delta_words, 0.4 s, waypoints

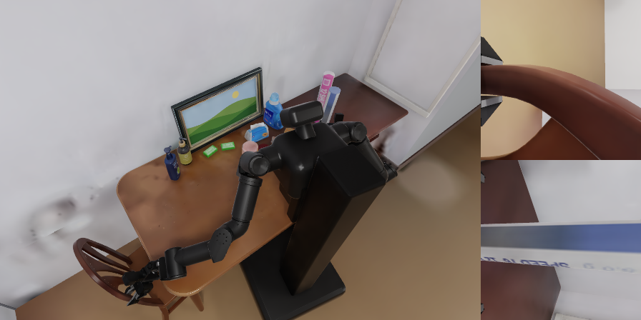R 557 1209 1280, 4 25 97, 100 0 -5, 107. L -486 1333 287, -65 58 -50, -60 2 80, 32. Camera 1359, 0 78 62, 100 0 0

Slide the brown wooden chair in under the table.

R right 0 tipaway 0 close 1 L left 11 down 4 away 37 tipaway 1 cw 4 close 32
